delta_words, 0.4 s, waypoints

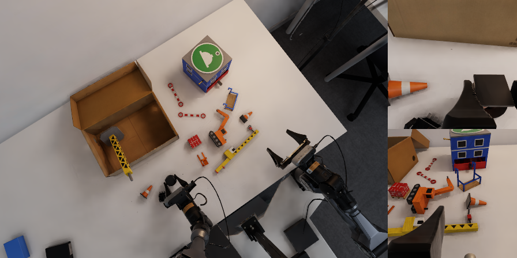R 322 936 104, -64 33 69, 75 6 66, 100. L -91 1032 -47, -54 50 68, 79 2 62, 45. Camera 1088, 0 99 16, 100 0 0

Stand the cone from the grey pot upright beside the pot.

L up 9 tipaway 0 close 45
